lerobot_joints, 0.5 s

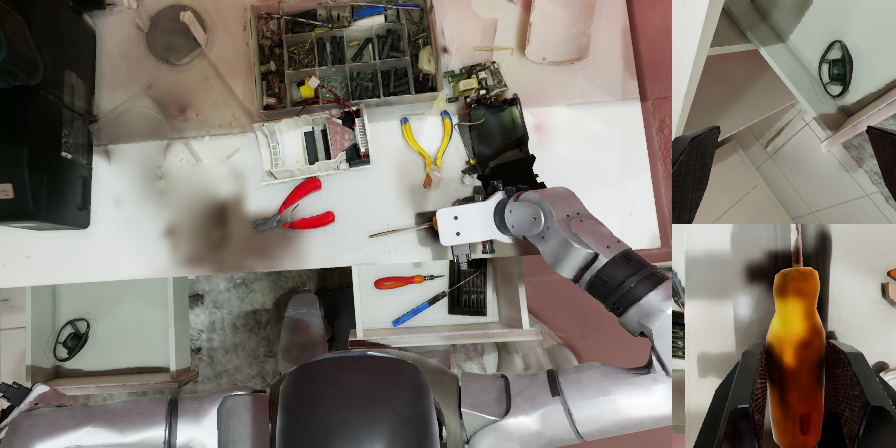R joints 49 -122 -43 -25 45 12 43, 222 -161 16, 12 34 -93, 98 9 16, 30. L joints 6 115 -127 35 -54 -79 36, 20 487 48, 51 37 -78, -60 -48 -63, 81. Camera 151 -6 703, 11 5 -99, -6 -100 -5
{"right_j1.pos": 49.0, "right_j2.pos": -122.2, "right_j3.pos": -43.0, "right_j4.pos": -24.9, "right_j5.pos": 44.9, "right_j6.pos": 11.6, "right_j7.pos": 42.9, "right_grip.pos": 37, "left_j1.pos": 5.7, "left_j2.pos": 115.4, "left_j3.pos": -127.4, "left_j4.pos": 35.1, "left_j5.pos": -53.6, "left_j6.pos": -79.3, "left_j7.pos": 35.7, "left_grip.pos": 99}

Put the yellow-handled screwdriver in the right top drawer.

{"right_j1.pos": 37.5, "right_j2.pos": -114.9, "right_j3.pos": -46.1, "right_j4.pos": -30.1, "right_j5.pos": 45.6, "right_j6.pos": 21.3, "right_j7.pos": 54.1, "right_grip.pos": 0, "left_j1.pos": 5.7, "left_j2.pos": 115.4, "left_j3.pos": -127.4, "left_j4.pos": 35.1, "left_j5.pos": -53.6, "left_j6.pos": -79.3, "left_j7.pos": 35.7, "left_grip.pos": 100}
